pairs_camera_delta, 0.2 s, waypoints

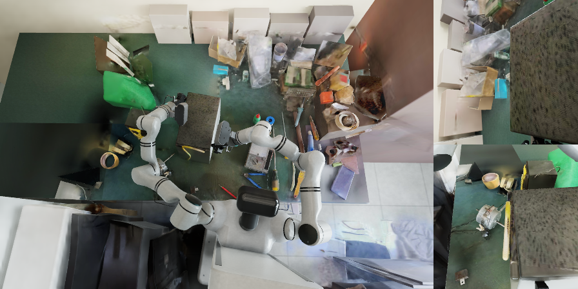R -15 5 1216, -56 16 81, 19 -93 32, 0. L -156 -230 1284, 38 -46 81, -12 84 53, 0. Camera 1403, -1 -28 -96

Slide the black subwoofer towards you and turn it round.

R: position x=-4 y=+1 z=-2 rotation rx=-0.4 ry=-0.6 rz=+0.8 | L: position x=+16 y=+3 z=-1 rotation rx=-0.4 ry=+1.6 rz=+2.1
